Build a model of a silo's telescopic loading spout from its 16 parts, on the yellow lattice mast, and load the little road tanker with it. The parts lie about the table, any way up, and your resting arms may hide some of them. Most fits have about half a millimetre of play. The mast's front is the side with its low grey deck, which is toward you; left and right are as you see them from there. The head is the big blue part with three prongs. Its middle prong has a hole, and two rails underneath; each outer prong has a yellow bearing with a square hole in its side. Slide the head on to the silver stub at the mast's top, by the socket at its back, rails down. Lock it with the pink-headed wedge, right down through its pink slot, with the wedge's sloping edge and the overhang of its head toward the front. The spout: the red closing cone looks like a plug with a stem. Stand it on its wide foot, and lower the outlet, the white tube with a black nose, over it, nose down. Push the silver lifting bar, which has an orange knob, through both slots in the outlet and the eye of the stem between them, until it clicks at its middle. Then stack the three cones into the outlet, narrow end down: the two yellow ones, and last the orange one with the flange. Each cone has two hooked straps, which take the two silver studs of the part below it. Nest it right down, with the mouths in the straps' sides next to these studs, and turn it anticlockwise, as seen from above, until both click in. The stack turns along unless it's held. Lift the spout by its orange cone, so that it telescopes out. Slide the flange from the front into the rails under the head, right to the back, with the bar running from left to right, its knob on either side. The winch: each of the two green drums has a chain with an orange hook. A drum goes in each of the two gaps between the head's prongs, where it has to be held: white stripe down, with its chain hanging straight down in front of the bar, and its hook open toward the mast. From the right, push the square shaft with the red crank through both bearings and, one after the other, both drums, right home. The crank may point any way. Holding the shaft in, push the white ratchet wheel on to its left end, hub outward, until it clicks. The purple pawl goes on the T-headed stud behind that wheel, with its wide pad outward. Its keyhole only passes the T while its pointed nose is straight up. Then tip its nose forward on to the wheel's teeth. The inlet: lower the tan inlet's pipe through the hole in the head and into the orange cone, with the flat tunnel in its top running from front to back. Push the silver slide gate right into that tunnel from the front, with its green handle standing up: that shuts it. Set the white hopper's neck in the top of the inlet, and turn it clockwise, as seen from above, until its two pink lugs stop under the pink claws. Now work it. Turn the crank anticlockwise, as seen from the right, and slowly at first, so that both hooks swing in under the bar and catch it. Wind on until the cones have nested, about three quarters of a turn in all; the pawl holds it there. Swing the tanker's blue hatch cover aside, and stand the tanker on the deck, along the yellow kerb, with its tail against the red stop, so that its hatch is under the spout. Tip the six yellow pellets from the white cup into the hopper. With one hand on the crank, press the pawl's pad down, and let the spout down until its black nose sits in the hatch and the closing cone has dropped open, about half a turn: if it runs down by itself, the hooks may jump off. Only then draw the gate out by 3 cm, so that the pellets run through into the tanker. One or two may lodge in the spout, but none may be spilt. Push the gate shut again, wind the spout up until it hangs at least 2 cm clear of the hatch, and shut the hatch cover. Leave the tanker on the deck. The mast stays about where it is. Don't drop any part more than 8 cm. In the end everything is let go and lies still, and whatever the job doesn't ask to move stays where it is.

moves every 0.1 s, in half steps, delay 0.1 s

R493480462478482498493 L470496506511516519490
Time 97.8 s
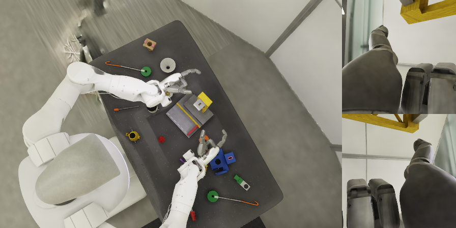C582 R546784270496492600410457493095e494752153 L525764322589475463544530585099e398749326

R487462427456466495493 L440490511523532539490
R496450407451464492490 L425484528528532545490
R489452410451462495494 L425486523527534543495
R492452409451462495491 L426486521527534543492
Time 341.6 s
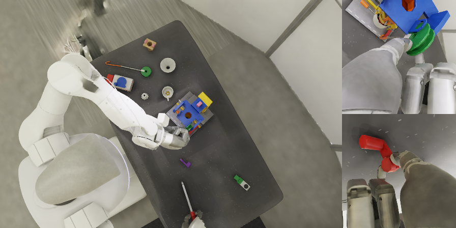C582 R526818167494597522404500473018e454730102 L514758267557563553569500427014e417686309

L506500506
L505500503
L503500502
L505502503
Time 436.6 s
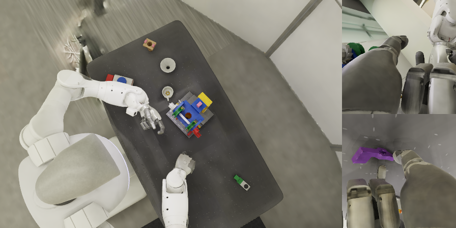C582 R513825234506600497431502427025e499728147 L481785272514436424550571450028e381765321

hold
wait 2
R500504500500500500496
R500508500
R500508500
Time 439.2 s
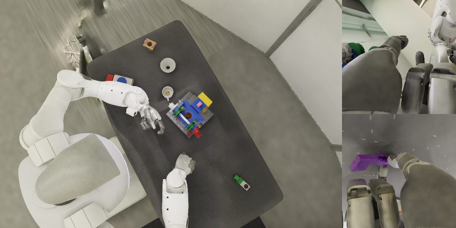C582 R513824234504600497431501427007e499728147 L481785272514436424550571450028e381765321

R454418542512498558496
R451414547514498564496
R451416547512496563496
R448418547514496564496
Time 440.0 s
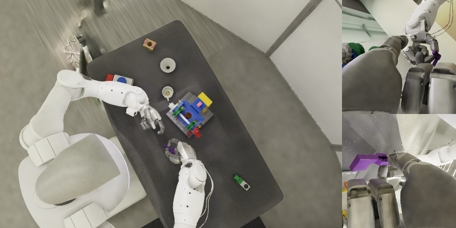C582 R492788253424564512454460421007e500725151 L481785272514436424550571450028e381765321

R446420546513496565496
R446418546514496564496
R445418548514496564496
R468454527507496538496
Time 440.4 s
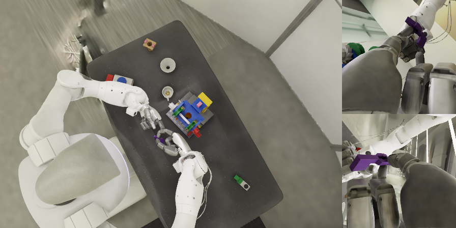C582 R481771263403520514478451416007e502728158 L481785272514436424550571450028e381765321

R491492506502498508496
hold
hold
hold
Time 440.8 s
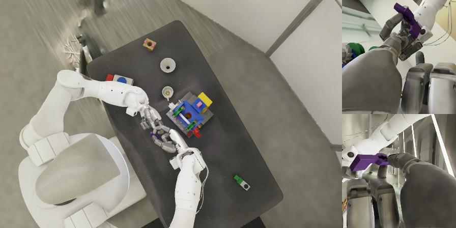C582 R478767265401510513484451415007e502730161 L481785272514436424550571450028e381765321

L504488486500498500500
L506476473503496499500
L508474469
L509474472503498499500
L507478478503498499500
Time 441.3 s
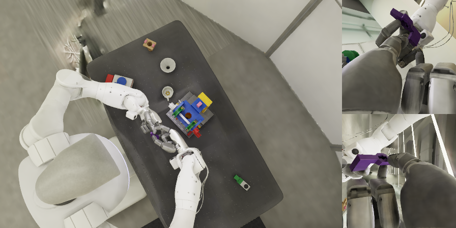C582 R478767265401510513484451415007e502730161 L483780267516437424551571452028e380764322

L503486485
L502494494502498501470
L501500498502498501470
L500502500500500500485
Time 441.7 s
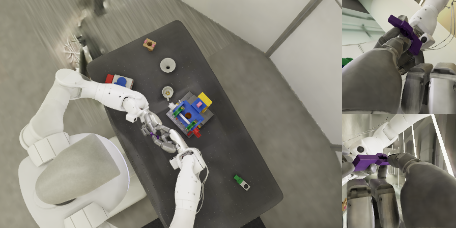C582 R478767265401510513484451415007e502730161 L483777264516438423552572453018e380764322

L502502501500500500485
L502500501502500501485
L500500500
hold
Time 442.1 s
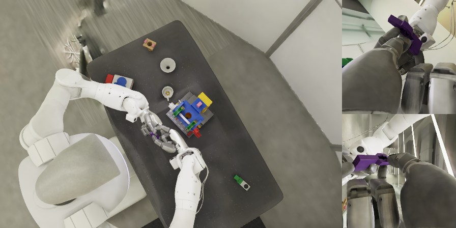C582 R478767265401510513484451415007e502730161 L483777264516438423552572453018e380764322

hold
hold
R498500499500500500518
R498500499500500500518
R500500500500500500513
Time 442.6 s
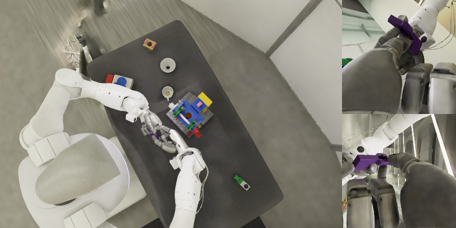C582 R478767265401510513484451414013e502730161 L483777264516438423552572453018e380764322

hold
hold
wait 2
R529498495
R559494493
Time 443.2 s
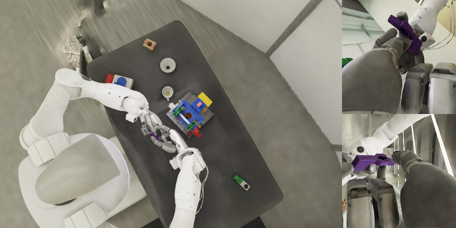C582 R480767265401510513484451415020e502730160 L483777264517438423551572453018e380764322

R558516476486510489500
R547540461475520476500
R553556451470530466505 L499454516506498506490
R556562446466536461505 L497408531513496513490
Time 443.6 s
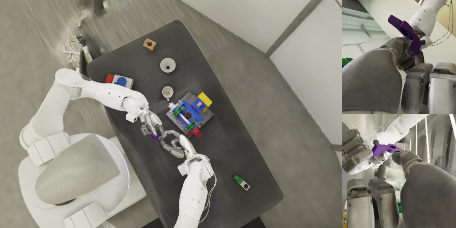C582 R491773259405524521469443424021e501727155 L483776264517439423551573454018e379762323

R569558445466538461508 L493396548514492511490
R581552448468540460506 L491400554512488510490e458416535
R590544453473540461508 L490406563507484507490e454418527
R593538456475540462506 L488410571504482505490
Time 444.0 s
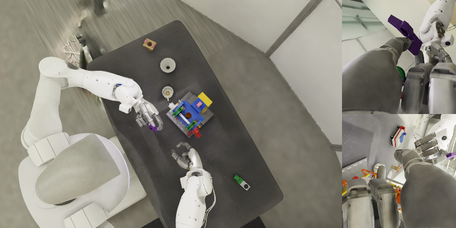C582 R506785248425556536434442452030e497722142 L482755274528447420547580464018e371747330

R597532460478540464508 L486422581498476503490
R599530462481540466506 L486428588493472503490
R600528463485538469500 L491446599490466505490
R600526463487538472500 L494458605487462506490
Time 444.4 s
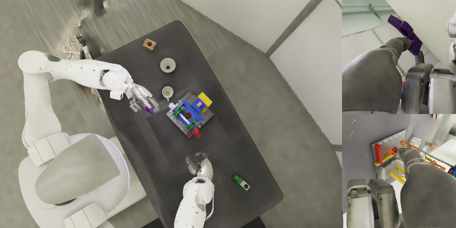C582 R527792239455578543411458484038e495721137 L479739292544446428551581470018e359735331

R600526463489538474500 L507492603485458516490
R598528463487538475500 L521522600484456525490
R597530460489540476500e513490528 L542558563494464534490
R597530458493540478500e515488536 L560582529505474544490
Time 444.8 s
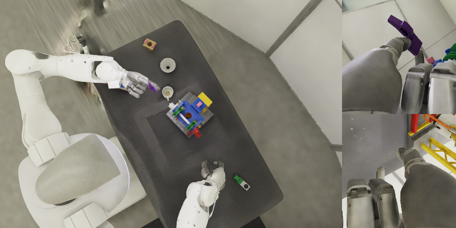C582 R549798231484588544404476514038e496721140 L483739313570449451546586477018e354730330

R595530457493540478500 L567584496513486546490
R588538452493540481500 L567582477517492547490
R581546445494540484500 L569580464521496545490
R577548440494540484500 L570578455524498544490e606510509
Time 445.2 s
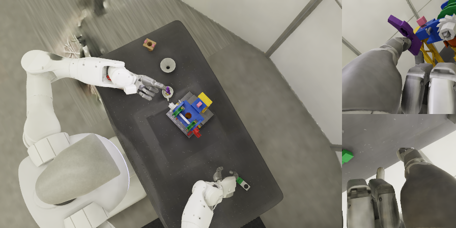C582 R569805221511591541410491544038e499721148 L496758312588482456515598492018e365736332

R566554435493540486500 L541542470514500523490e565492506
R556560432493540488500e512528558 L512502489
R528536464497522493500
R504510493
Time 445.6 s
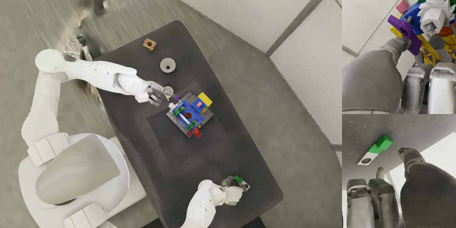C582 R582816208529590531426501567038e502724158 L503766308590499456501600500018e377737333

R502500501
hold
hold
hold
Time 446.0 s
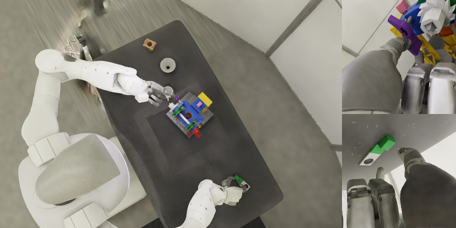C582 R582817207530590531426502568038e502725159 L503766308590499456501600500018e377737333

L504498498499498502490
L505498496501496503490
L506498494
L504500493
L503500495
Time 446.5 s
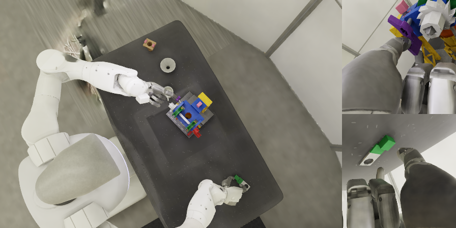C582 R582817207530590531426502568038e502725159 L504765307590500457500600500018e378737333

L505500496e508484503
L505500496e508482503
L500500500
L500500500
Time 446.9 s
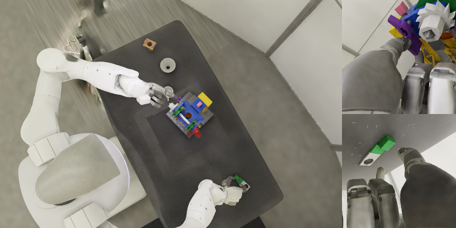C582 R582817207530590531426502568038e502725159 L505765306590500457500600500018e379735334

hold
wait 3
L502500497
L505500496
L505500496
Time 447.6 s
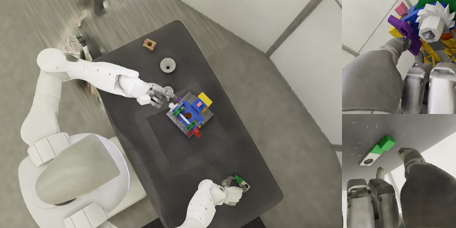C582 R582817207530590531426502568038e502725159 L505765306590500457500600500018e380735334

L503500495
L504500493
L506500494e509488501
L506500494e509486501
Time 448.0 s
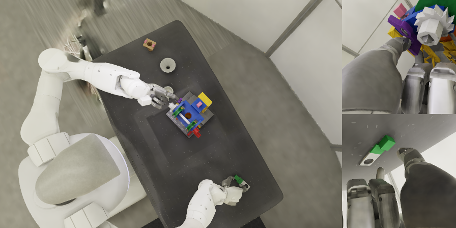C582 R582817207530590531426502568038e502725159 L506765305590500457500600500018e381735334

L506500494
L502500497
hold
hold
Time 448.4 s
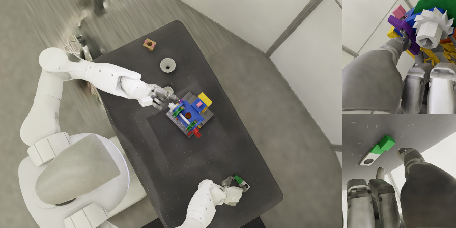C582 R582817207530590531426502568038e502725159 L507765304590500457500600500018e382734334

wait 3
L503500502508500491490
L504498505517500480490
L500500500500500500490
L500500500500500500490
L502498501506500494490
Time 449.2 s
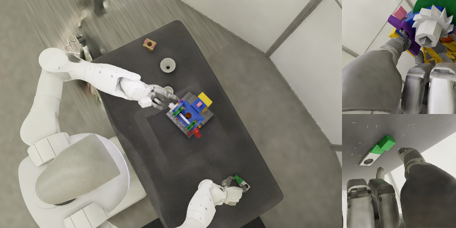C582 R582817207530590531426502568038e502725159 L507765304590498457505600505018e381734334

hold
hold
hold
L502500501503500495490
L501500503507500493490
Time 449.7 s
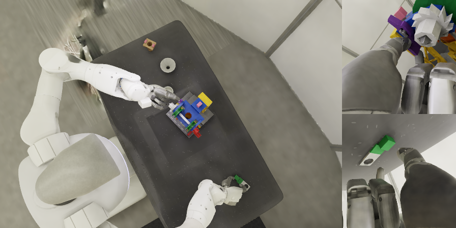C582 R582817207530590531426502568038e502725159 L507765304590496457507599507018e381734334

L502498504512500489490
L502498504514500485490
L505498503516500482490
L505498503517500480490
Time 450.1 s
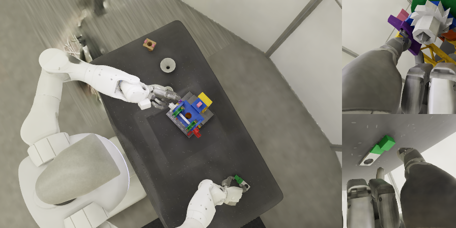C582 R582817207530590531426502568038e502725159 L508765305590492457516597516018e381735334

L504498505519500479490
L504498505521500478490
L503500502513500487490
L503498502510500488490
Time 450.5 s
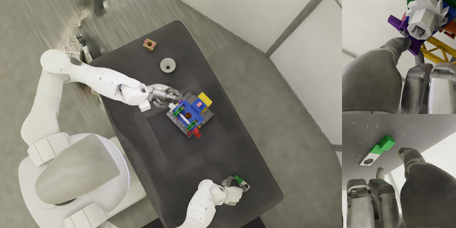C582 R582817207530590531426502568038e502725159 L509764306588485455530591529018e380737333

L505496503517500480490
L503498502513500487490
L503498502513500487490
L504496505517500480490
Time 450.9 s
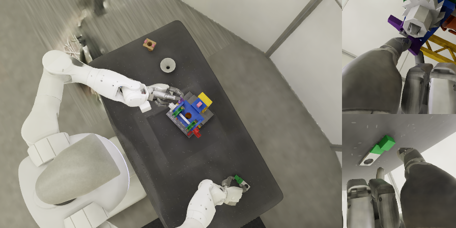C582 R582817207530590531426502568038e502725159 L509764307586481453539584538018e381739333

L501498503511500486490
L502498501511500486490
L503496502517500480490
L503498502512500489490
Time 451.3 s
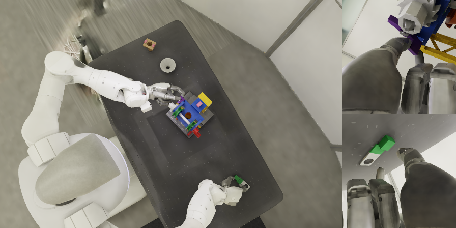C582 R582817207530590531426502568038e502725159 L510763307584475451549574547018e382740333

L502498501513500487490
L502496504520500480490
L502498501510500488490
L502498501510500488490
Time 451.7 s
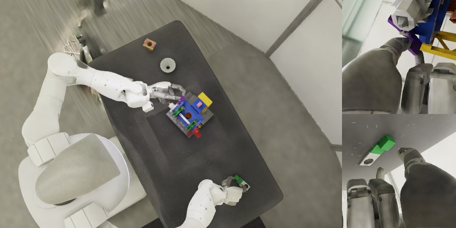C582 R582817207530590531426502568038e502725159 L510762308581472448557562554018e384742332

L503494502519500481490
L502496501513500487490
L502496501511500486490
L502494501517500480490e507528490
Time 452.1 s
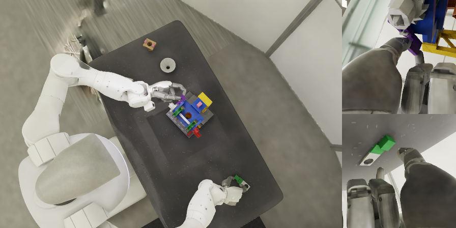C582 R582817207530590531426502568038e502725159 L511761308577469445563550560018e385744331

L502498501512500489490e499528490
L500498500510500488490
L502496501517500480490
L502496501513502487490
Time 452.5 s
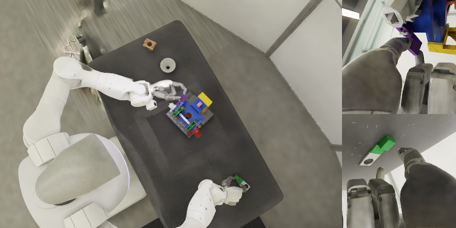C582 R582817207530590531426502568038e502725159 L511760308574466442568535565018e386748330

Le497516493
Le494516494
hold
hold
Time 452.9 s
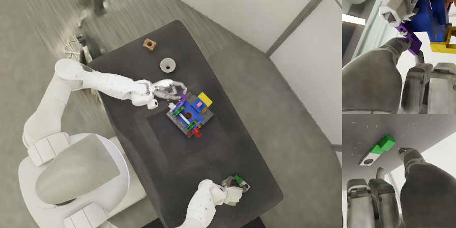C582 R582817207530590531426502568038e502725159 L511760309572466440569531565018e386751329

hold
L500502500500500500514
L500502500500500500510
L500500500500500500508
hold
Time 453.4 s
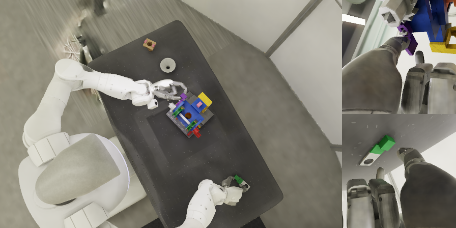C582 R582817207530590531426502568038e502725159 L511760309572466440569531565023e386751329

hold
hold
L480510516
L459520533
L452530559511498509500
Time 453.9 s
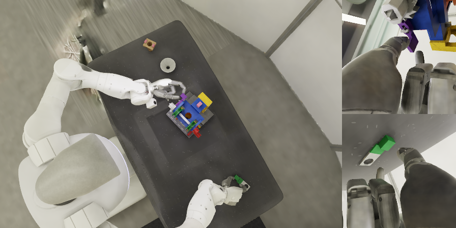C582 R582817207530590531426502568038e502725160 L509761311572466439570530565023e384750329

Re502484518 L452536574521498519500e442480508
Re504480524 L453540587527496525508e442474508
R502494504 L453546591529496528508
L452542593533498531512
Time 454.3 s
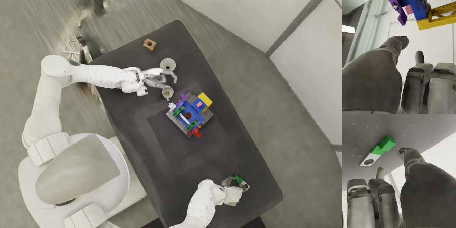C582 R582817207530590531426502568038e502723162 L499769326576486437564529571027e373745331

L454542594533498531509
Re502484523 L454542594532496528513
Re501482527 L453542591532498528510
R501496506 L453542591531498530513
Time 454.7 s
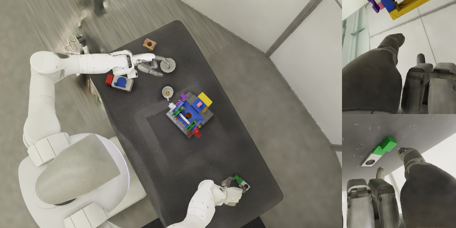C582 R582817207530590531427501568038e503721164 L489779346576519438557525578042e367738332

L455542592531496530509
L456542590532498528512
Re500488519 L456540590532498528509
R504510505e500498529 L454540589531498530513
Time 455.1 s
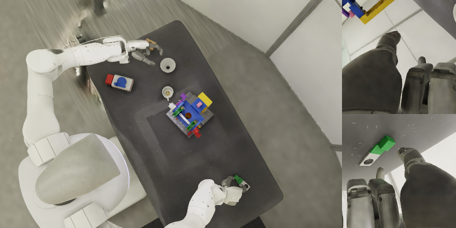C582 R582817207530590531427501568038e503721166 L479788365570549448551517584057e366736333

R508520513 L455542588531498530509
R505530510 L457542589532498528505
R507528512 L457542589532498528500
R507528512 L458542587531498530500
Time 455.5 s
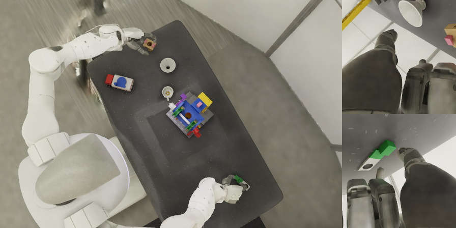C582 R584821209531590531427502568038e503723172 L469797384557574464547507588067e370735333

R506528513e498524532 L459542585531498530500
R503518507e498512525 L478522548516500515500
R500504504 L496504509
hold
